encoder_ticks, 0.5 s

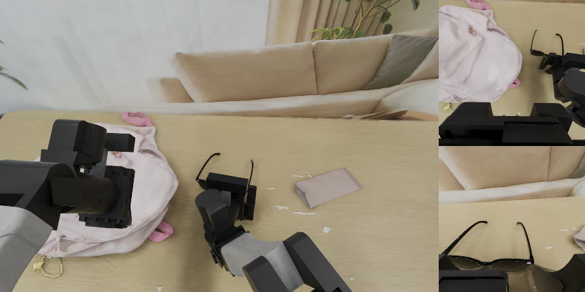R joints 31 129 72 34 42 17, 521 -38 16, 93 -24 -29, -25 -97 0, 73. L joints -8 93 97 -65 -1 -1, 348 176 213, 48 -5 -88, -11 -99 0, 21. Camera 91 -38 700, 67 5 -74, 0 -100 -6
2397,3515,2863,2433,2529,2236,73,1961,3103,3152,1303,2038,2036,21

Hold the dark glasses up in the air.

2402,3504,2870,2407,2539,2242,0,1937,3165,3181,1272,2057,1978,0
